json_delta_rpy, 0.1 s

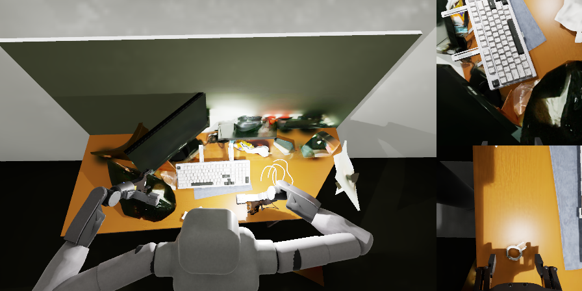R 248 -179 70, 0 34 -94, 100 1 1, 58. L 341 318 233, 52 -31 -80, -77 24 -59, 70. Camera -8 0 1258, 46 -1 -89, -1 -100 1

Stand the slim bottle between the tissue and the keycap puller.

{"right": {"position": {"x": 0.5, "y": -1.4, "z": 0.1}, "grip": 0.83}, "left": {"grip": 1.00}}
